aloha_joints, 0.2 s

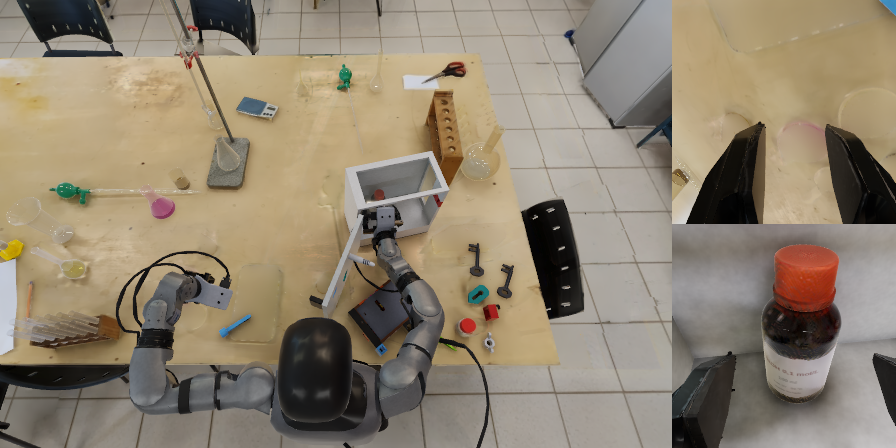R joints -67 -37 69 38 83 -8 -20, 494 -143 104, 96 7 -26, 8 -100 1, 79. L joints -115 116 -104 -5 -6 -19 -71, 238 311 153, 28 -4 -96, -91 32 -27, 33. Camera -12 -25 1024, 44 1 -90, 0 -100 -1
[-2.004, 2.016, -1.818, -0.090, -0.101, -0.339, -1.234, 0.41, -1.168, -0.653, 1.202, 0.670, 1.446, -0.140, -0.354, 0.99]

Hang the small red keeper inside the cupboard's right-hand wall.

[-2.004, 2.016, -1.818, -0.090, -0.101, -0.339, -1.234, 0.41, -1.096, -0.838, 1.205, 0.300, 1.443, -0.148, -0.536, 1.00]
